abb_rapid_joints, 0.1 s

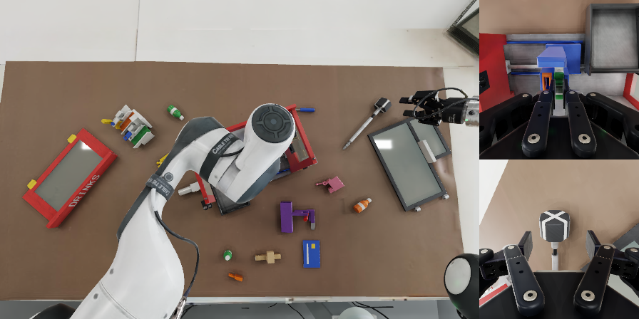R joints -13 44 -14 -77 59 111 -16, 749 -544 60, 33 61 -72, -43 -58 -69, 63. L joints -43 32 1 -73 -2 106 122, 558 -46 143, -3 -1 -100, -34 94 0, 12. Camera 451 20 890, 14 -2 -99, 0 -100 2
T_ROB_R: MoveAbsJ [-13.4,43.7,-14.3,-77.5,59.0,111.0,-15.8], vmax, fine, tool0;
T_ROB_R: g_MoveTo 63.4;
T_ROB_L: MoveAbsJ [-43.1,32.4,1.2,-73.4,-2.0,105.8,121.9], vmax, fine, tool0;
T_ROB_L: g_MoveTo 11.7;

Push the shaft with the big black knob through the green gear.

T_ROB_R: MoveAbsJ [-14.3,45.0,-13.5,-75.2,59.3,108.6,-15.0], vmax, fine, tool0;
T_ROB_R: g_MoveTo 63.2;
T_ROB_L: g_MoveTo 0.1;
